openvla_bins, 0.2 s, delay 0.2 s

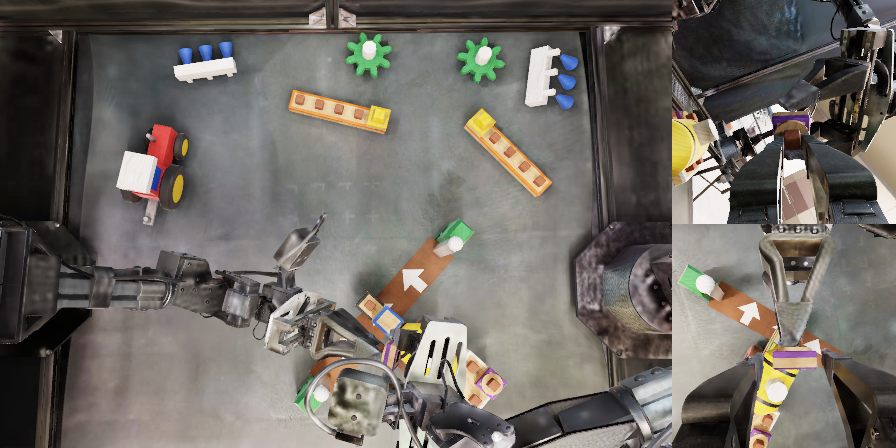R 68 152 634, -30 -15 94, 20 -98 -9, 44. L 46 148 644, 91 23 -35, -37 2 -93, 12. Camera 861, -1 -12 -99

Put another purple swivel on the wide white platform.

135 132 114 128 129 126 180 128 128 128 128 128 128 0
